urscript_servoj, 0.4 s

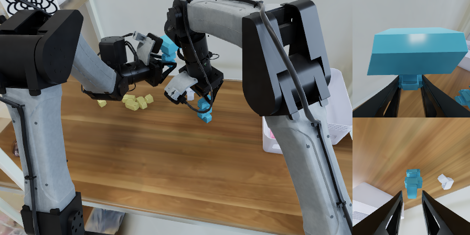R joints 34 134 122 -78 11 -99, 395 -1 91, 11 -16 -98, 73 69 -3, 40. L joints -1 119 56 47 40 10, 506 117 119, 73 -65 -21, -66 -75 0, 39. Camera -109 -23 539, 68 15 -72, 14 -99 -7
servoj([0.5964, 2.3354, 2.1243, -1.3588, 0.1942, -1.7349]) # right
rq_move(152) # right
servoj([-0.0088, 2.0705, 0.9769, 0.8160, 0.6943, 0.1803]) # left
rq_move(154) # left

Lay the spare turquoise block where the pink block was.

servoj([0.5853, 2.0666, 1.8675, -1.3317, 0.1883, -1.7456]) # right
rq_move(150) # right
servoj([-0.1240, 1.9734, 0.8094, 0.9141, 0.5910, 0.1409]) # left
rq_move(167) # left
